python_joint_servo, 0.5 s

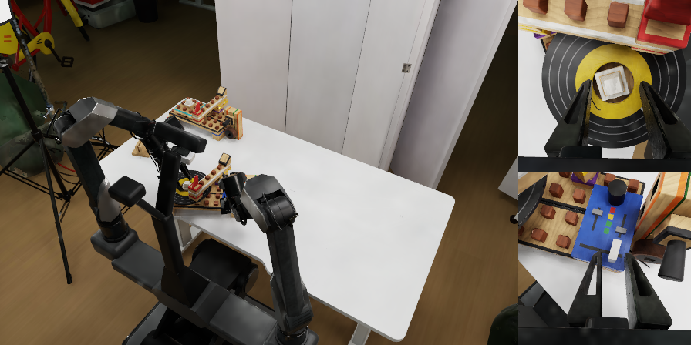R joints 58 108 -40 -26 -11 12, 238 2 86, 55 53 -65, 69 -73 -1, 21. L joints -22 90 -47 31 -25 52, 199 174 116, 11 -49 -86, -98 -20 0, 51. Camera -457 -517 1042, 61 38 -69, 53 -85 0
right.servo_j([1.019, 1.893, -0.702, -0.448, -0.185, 0.208])
right.gripper.move(0.021)
left.servo_j([-0.382, 1.566, -0.819, 0.535, -0.438, 0.912])
left.gripper.move(0.051)

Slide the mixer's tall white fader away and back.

right.gripper.move(0.020)
left.servo_j([-0.323, 1.736, -0.984, 0.758, -0.522, 1.379])
